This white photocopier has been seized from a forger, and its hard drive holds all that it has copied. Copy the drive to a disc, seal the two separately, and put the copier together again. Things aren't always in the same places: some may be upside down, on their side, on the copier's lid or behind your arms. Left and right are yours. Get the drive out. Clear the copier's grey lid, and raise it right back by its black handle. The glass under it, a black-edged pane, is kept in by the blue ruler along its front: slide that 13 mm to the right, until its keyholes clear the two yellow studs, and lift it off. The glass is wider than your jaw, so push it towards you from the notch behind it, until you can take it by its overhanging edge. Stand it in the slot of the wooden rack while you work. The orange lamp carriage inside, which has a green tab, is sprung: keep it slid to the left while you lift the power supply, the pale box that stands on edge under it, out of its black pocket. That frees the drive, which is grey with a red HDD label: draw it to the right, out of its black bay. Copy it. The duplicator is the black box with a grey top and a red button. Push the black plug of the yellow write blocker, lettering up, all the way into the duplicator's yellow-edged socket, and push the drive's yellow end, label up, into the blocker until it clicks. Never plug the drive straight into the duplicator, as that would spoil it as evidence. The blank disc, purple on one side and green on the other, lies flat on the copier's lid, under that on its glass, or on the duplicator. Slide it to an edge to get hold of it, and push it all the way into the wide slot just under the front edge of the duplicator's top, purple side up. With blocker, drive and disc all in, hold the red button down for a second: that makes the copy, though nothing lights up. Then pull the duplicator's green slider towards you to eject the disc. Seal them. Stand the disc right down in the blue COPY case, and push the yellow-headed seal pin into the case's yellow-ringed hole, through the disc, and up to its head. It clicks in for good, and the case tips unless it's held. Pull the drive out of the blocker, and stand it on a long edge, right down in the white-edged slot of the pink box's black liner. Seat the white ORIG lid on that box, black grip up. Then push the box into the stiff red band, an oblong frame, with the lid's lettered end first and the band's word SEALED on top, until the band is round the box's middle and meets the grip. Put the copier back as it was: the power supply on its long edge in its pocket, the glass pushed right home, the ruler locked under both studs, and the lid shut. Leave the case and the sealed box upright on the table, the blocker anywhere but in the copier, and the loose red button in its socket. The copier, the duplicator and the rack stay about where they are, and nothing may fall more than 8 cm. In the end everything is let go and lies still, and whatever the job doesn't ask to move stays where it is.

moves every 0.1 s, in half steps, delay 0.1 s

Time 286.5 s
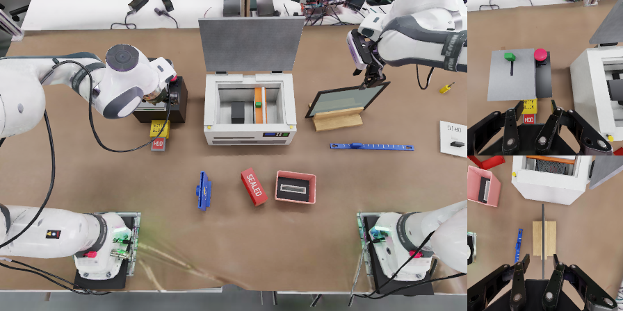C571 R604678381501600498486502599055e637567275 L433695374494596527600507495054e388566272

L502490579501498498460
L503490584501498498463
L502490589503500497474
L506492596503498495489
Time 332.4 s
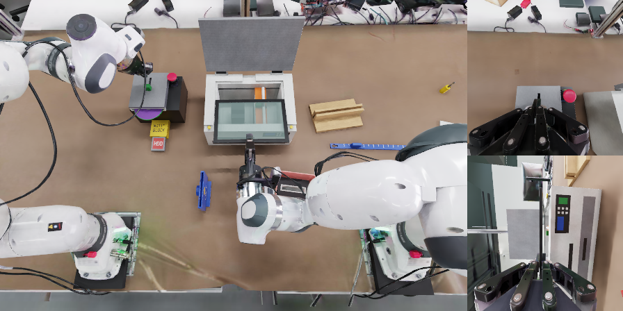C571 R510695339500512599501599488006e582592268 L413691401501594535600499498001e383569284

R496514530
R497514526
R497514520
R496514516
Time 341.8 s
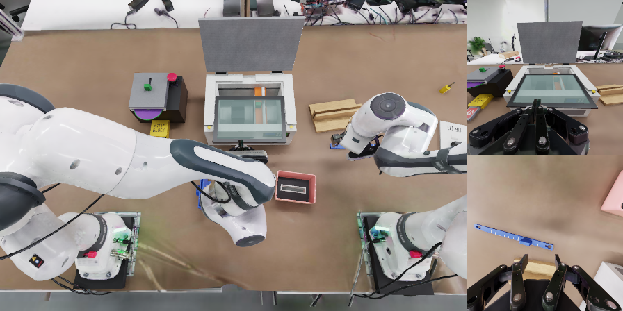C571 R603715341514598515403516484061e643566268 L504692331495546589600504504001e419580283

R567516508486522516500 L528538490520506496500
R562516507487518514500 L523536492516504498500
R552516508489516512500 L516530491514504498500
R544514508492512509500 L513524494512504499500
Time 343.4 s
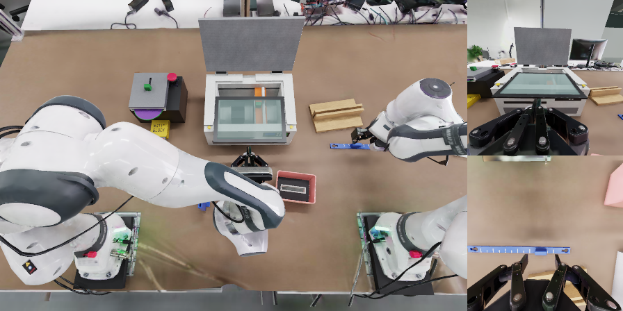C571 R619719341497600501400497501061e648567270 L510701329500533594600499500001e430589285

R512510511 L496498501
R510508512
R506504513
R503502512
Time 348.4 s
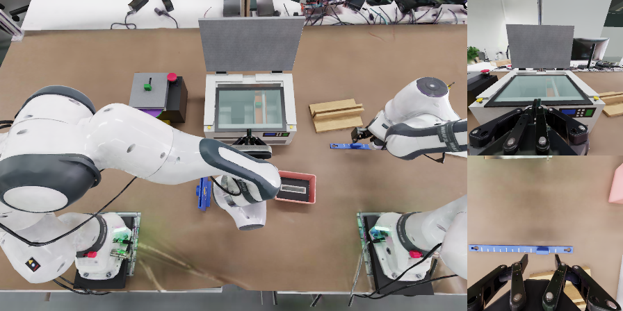C571 R621721342499600500400499502061e646567272 L511700346501533595600501499001e428590290

L508508498
L505508496
L501504496
hold
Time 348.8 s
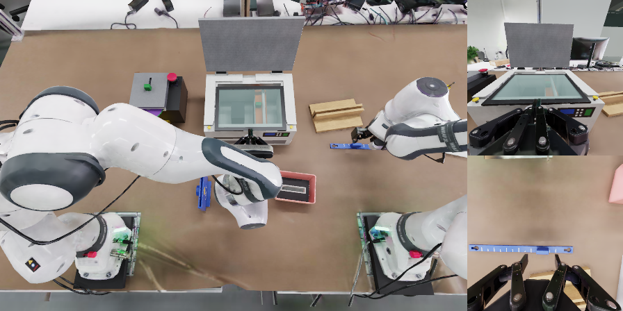C571 R621721342499600500400499502061e646567272 L512701346501533594600501498001e429591290

L498494499
L498492499
L498492499
L498492499
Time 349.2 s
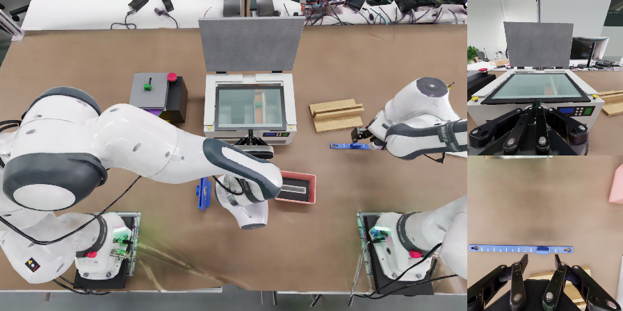C571 R621721342499600500400499502061e646567272 L512702346501533594600501498001e429591290

L498494499
L498496499
L498496499
L498496499
L498496499
L498496499
L498496499
L498496499
L498492501
L496486501
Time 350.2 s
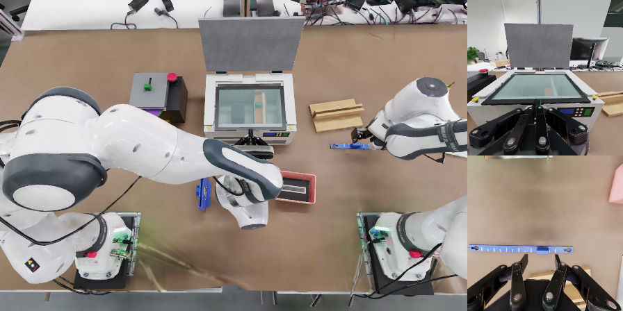C571 R621721342499600500400499502061e646567272 L512701346501532595600501499001e429591290

L496488501
L496492499
L493498498
L493502498
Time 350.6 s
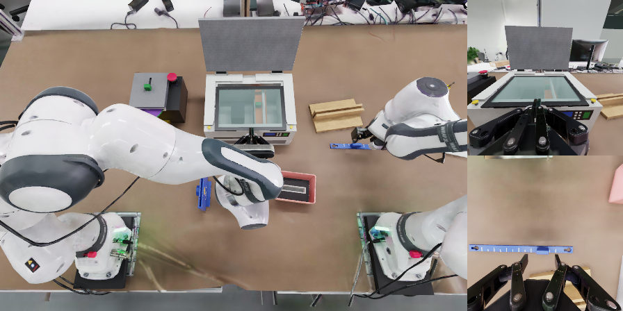C571 R621721342499600500400499502061e646567272 L513699346502531595600500498001e429590290

L491504498
L491504498
L492504500
L494502500
L494502502
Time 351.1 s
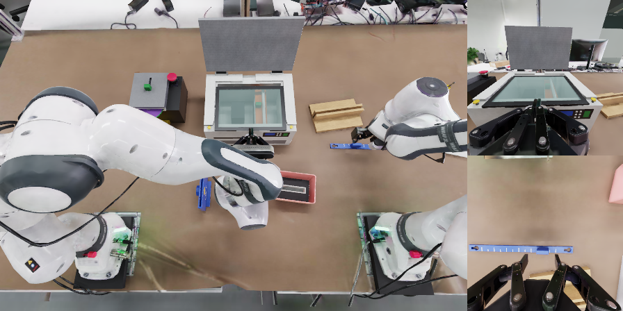C571 R621721342499600500400499502061e646567272 L512699346502532595600500498001e428590290

hold
hold
hold
hold
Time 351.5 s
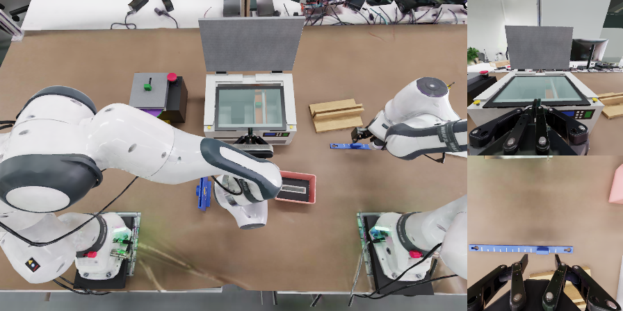C571 R621721342499600500400499502061e646567272 L512699346501532595600501498001e428590290

L501504502
L502504506
L501506510
L502508514
L503510518
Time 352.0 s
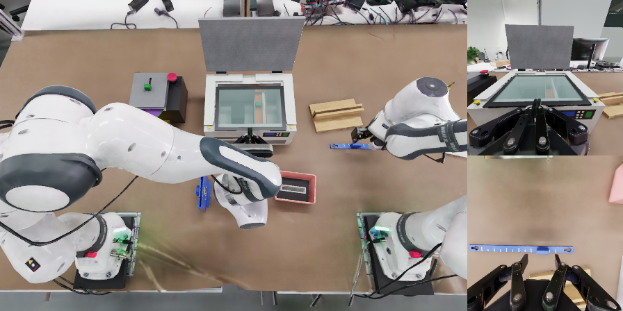C571 R621721342499600500400499502061e646567272 L512700347501533595600501499001e428590290

L504512520
L505514526
L506514529
L507514533
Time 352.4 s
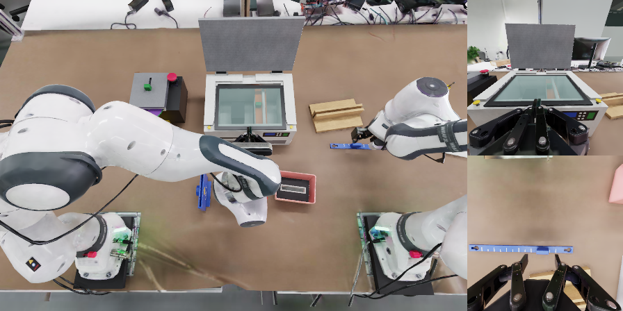C571 R621721342499600500400499502061e646567272 L511700348501533594600501499001e428590291

L510514537
L512514536
L512514536
L515514537
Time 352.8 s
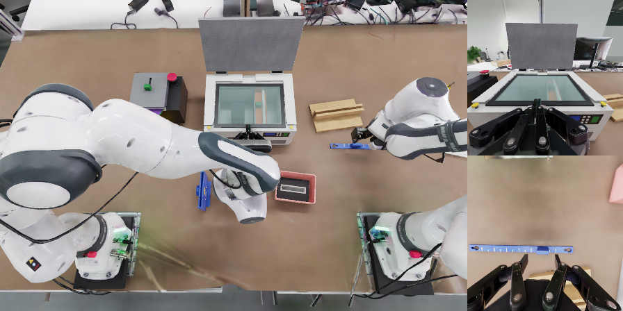C571 R621721342499600500400499502061e646567272 L510700350500533594600501500001e427590291

L517512537
L517512531
L518514526
L517512522
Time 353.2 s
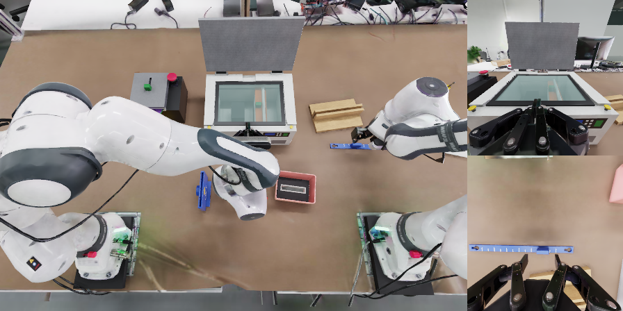C571 R621721342499600500400499502061e646567272 L510700352499534594600501501001e427590292

L517512522
L517512522
L517512522
L516514520
L516512520
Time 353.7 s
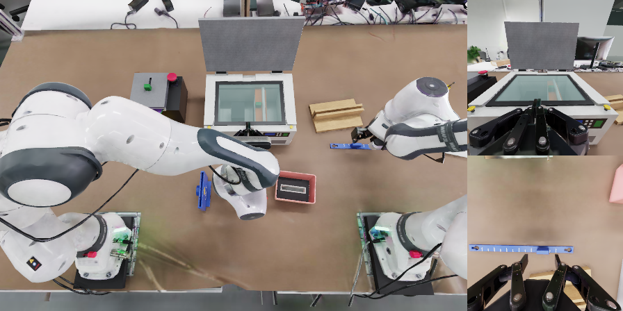C571 R621721342499600500400499502061e645567273 L510700352500534594600501500001e427590292

R499514502500502500500 L515504508
R497528503 L515496494
R497540503 L515482487
R494546502 L515470481
R496542499 L513466480
R496538501 L509464481
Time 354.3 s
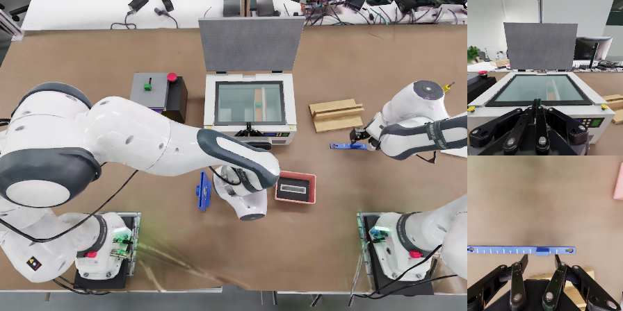C571 R621725343499600501400499503061e641568277 L511699351500533594600501499001e427589291

R496532501 L503468480
R494528502 L497474482
R494524502 L495478483
R501522502 L494484485
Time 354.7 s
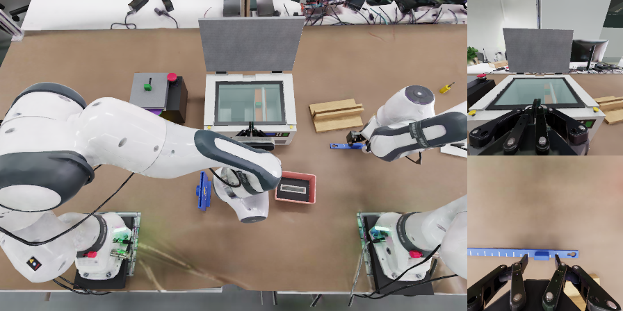C571 R620730343501600500400501502061e634569282 L513695350502533595600500498001e426588290

R504520505 L492488488
R504518505 L493494490
R501514504 L493496490
R499508502 L495496489
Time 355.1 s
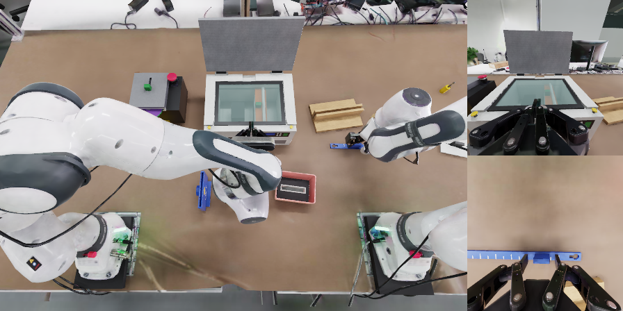C571 R621733343500600500400500502061e634570286 L513694350502532595600500498001e425587289

R497504503 L495496489
R497500503 L495494491
L498494492
L499494496
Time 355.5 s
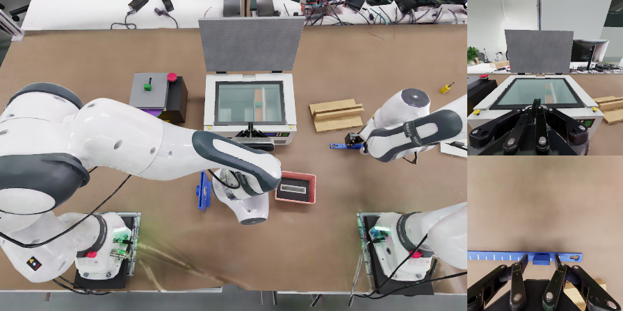C571 R620734343500600500400500502061e633571287 L512694349501533594600500498001e425587289

L499496498
hold
hold
hold
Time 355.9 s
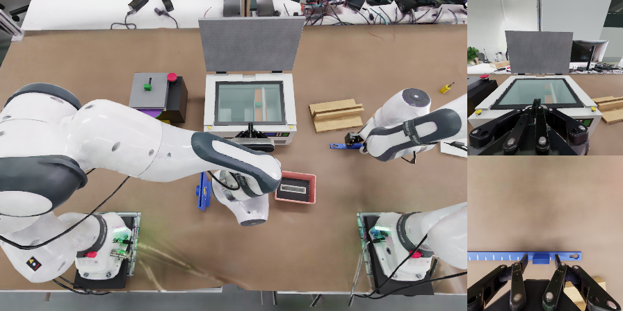C571 R620734343500600500400500504061e633571287 L512693348502533594600500498001e425586288

R500500500500498500460
R500500500500496500460
R500500500500496500460
R499500498500496500460
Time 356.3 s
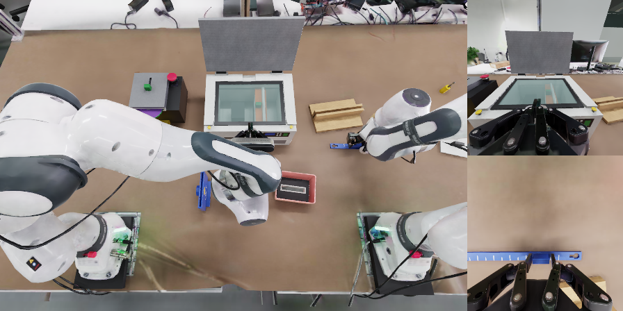C571 R620734343499600500400499505040e633571287 L512693348501533594600500498001e425586288

R499500498500496500464
R499500498500496500464
R499500498500496500464
hold
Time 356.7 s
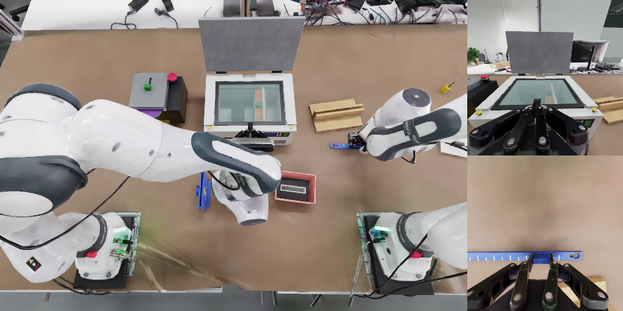C571 R620734343499600500400499504036e633571287 L512693348501532595600501499001e425586288

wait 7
R500478500 L487484499501498510530
R498458501 L473466499501498518530
R490424507500500500490 L446444499505498532529
R480390516 L425426499507498540516
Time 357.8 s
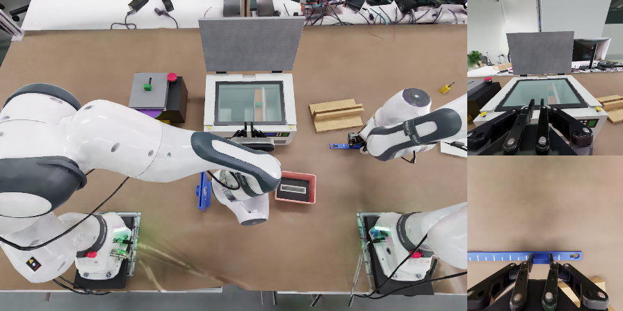C571 R620733343499600500400499502036e634570286 L509692349498532595600507500021e424585287

R467374524502508499490 L406428498508500541500
R461368524502514499490 L398436498507500540500
R460380520502520499490 L396450500504502536500
R452394516501524498490 L393464505504502536500
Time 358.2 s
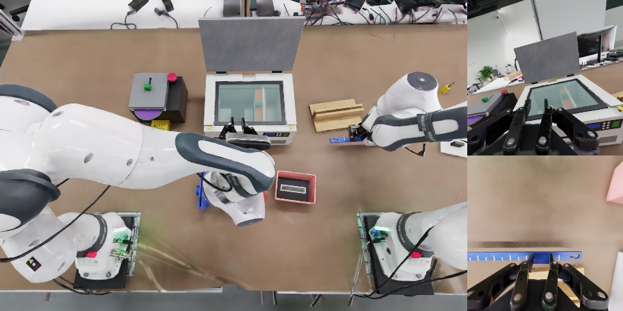C571 R615720347499600499400499495036e638567274 L498683349490528595596527502031e419580282

R448404515501530498490 L391474510502500535500
R440410515501532496490 L391480510502500535500
R457432510501534496490 L419484507501502525500
R453436509501534496490 L419488508501502525500
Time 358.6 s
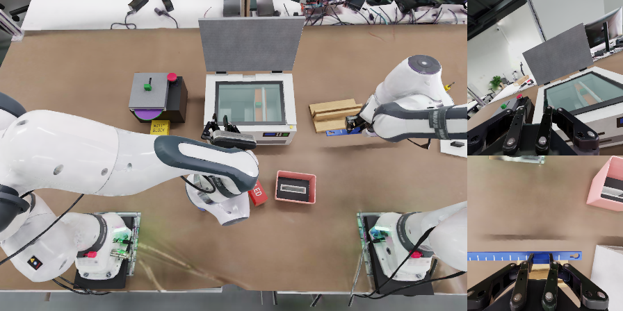C571 R607708349498600499400498493036e641566266 L484680350484524596590544503031e412575278

R450438508501536496490 L415490508499502527500
R440432509501536498490 L405494510499502532500
R450440506501536498490 L424494509498502523500
R445440503501536498490 L420496510498502523500
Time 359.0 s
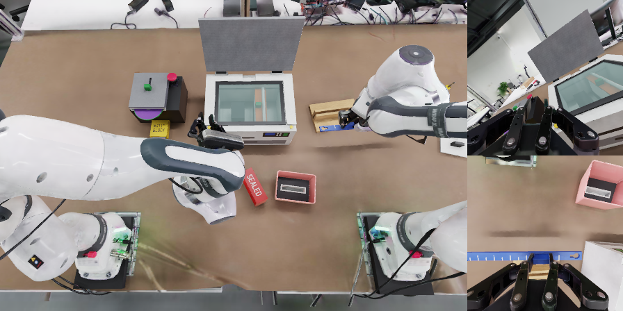C571 R599702351499600500400499493036e640566265 L472679351481521596583556504031e408572275

R440442502499536498490 L417500509499504525500
R430438501499536498490 L407504510498504530500
R444448501499536498490 L427502508498504523500
R438450501499536498490 L428504510496506524500
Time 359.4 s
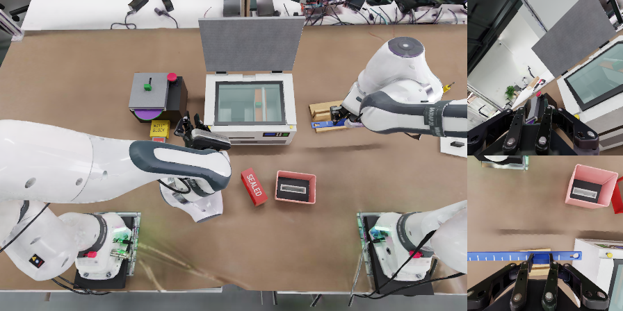C571 R590696352499600500400499494036e639566264 L460680352477518596574567505031e405570272

R434454502499536498490 L427506513497506528500
R424454503498536499490 L419508515497508532500
R414456504498536499490 L415514516497508534500
R406460506498536499490 L418516519500510535500
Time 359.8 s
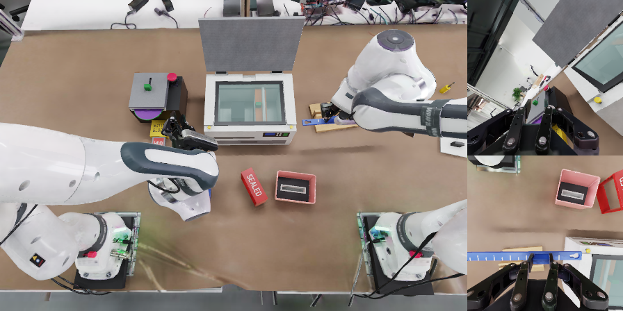C571 R580690351499600501400499494036e638566264 L447682353473516595563577505031e403569271

R407466508497536497490 L423518520500512535500
R405472508497536497490 L428522518500512535500
R403474509497536497490 L436526516500512535500
R401476510497536497490 L440530517500512535500
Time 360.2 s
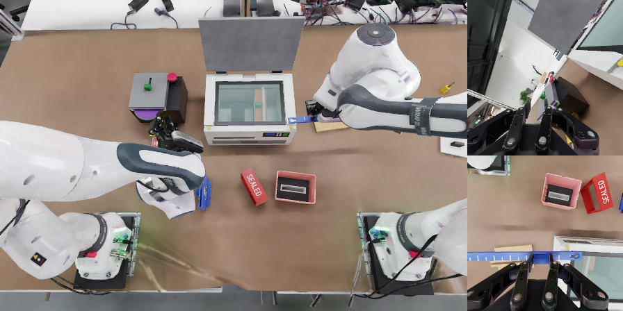C571 R566685351498600501400498494036e635566266 L434685355472512595549587503031e402569272

R426480511497536497490 L463528515499512525500
R426482509497536497490 L468540513499510525500
R423482507497536497490 L471548515497510528500
R410480507497536497490 L469556515497510532500
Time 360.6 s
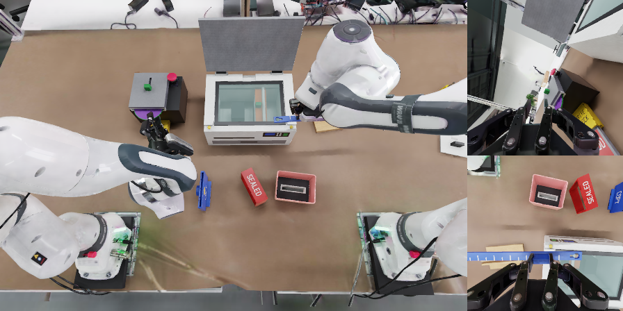C571 R554683350498600501400498495036e630567271 L426687356472508596536593503031e403570275

R427482506497536497490 L477552513497510526500
R423484505496536495490 L480558512496508524500
R421486506498536494490 L484562511497508526500
R410484507498534494490 L487566512496510528500
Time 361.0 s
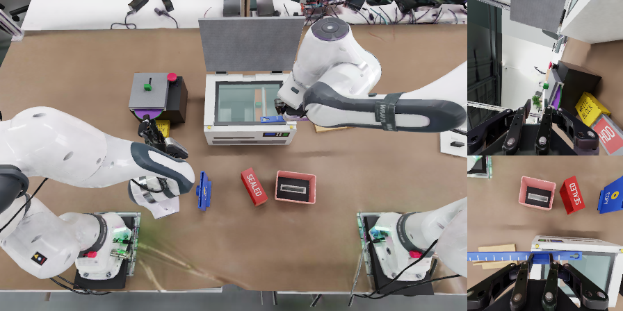C571 R542682350498600500400498495036e625569275 L420693357472504596522597502031e408574283

R427486508501534496490 L495560512496508522500
R426488509500534494490 L501560512497508518500
R424490511500534494490 L510558512497508518500
R414490512502532493490 L514558513497508518500
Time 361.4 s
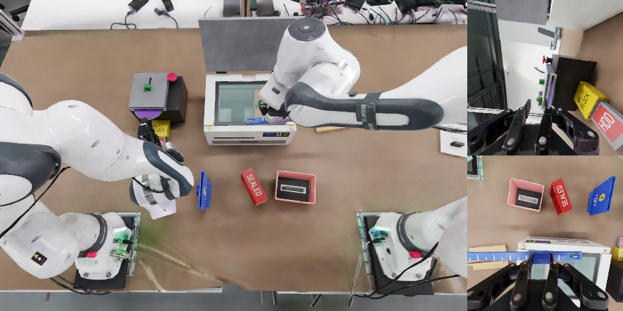C571 R530681348497600499400497494036e619571279 L415699357472501596511599502031e413580291

R431492513502532493490 L517550510498508513500
R427496514502532493490 L519546509497508511500
R425498515504532491490 L519544507497510511500
R415496516504532491490 L519542507497510511500
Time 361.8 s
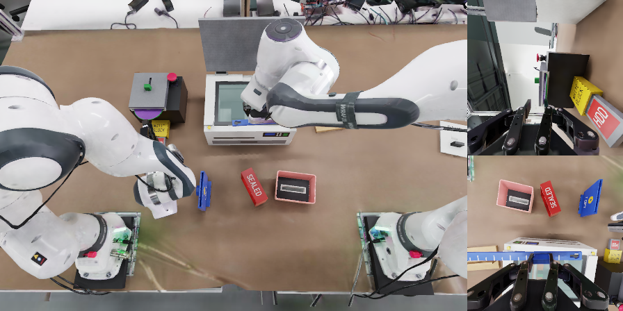C571 R518681346496600497400496493036e613574283 L414704357471500596503600501031e417585296

R407500516506530490490 L519534507498510507500
R403506517506528490490 L521528507497508505500
R421508522508528491490 L523522506499508502500
R432514525508528491490 L524518506498508501500
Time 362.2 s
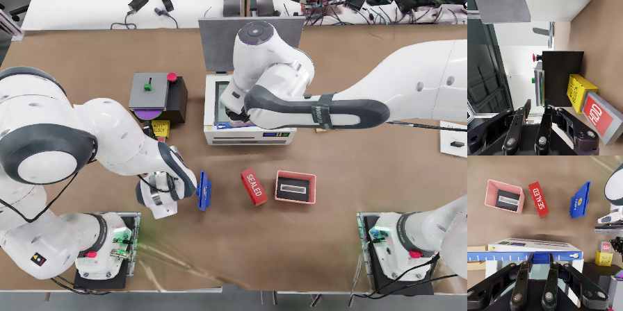C571 R504682345497600496401496490036e605579287 L414707358472499596499600501031e419589299

R444516529508528491490 L523516506498508499500
R454514530507528490490 L522516504498508499500
R469516530507530490490 L518516503498508499500
R481518528508530491490 L511514501
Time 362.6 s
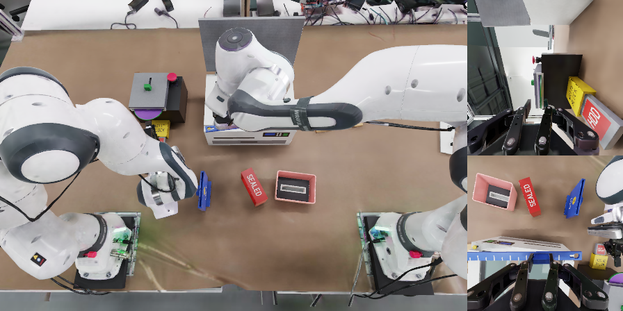C571 R495686345497600496401496487036e599585291 L416707358474499596499600501031e420589300

R491518527508530491490 L504510501
R497512526508530491490 L501504502
R497508526510532493490
R499508525510532493490
